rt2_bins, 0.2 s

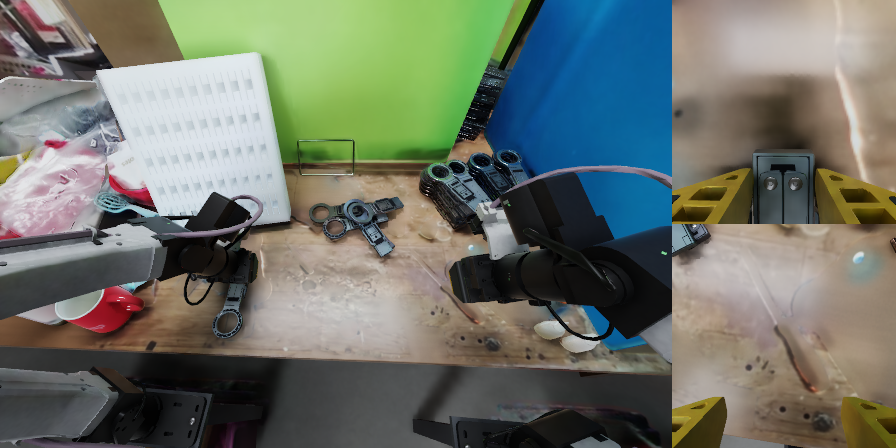R 232 -235 148, 36 7 -93, 21 -98 1, 57. L 271 214 22, 29 1 -96, 3 -100 0, 32. Camera 38 -25 587, 54 6 -84, 8 -100 -2

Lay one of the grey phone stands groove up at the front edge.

0 128 128 128 128 128 128 97 127 128 128 128 128 128 107
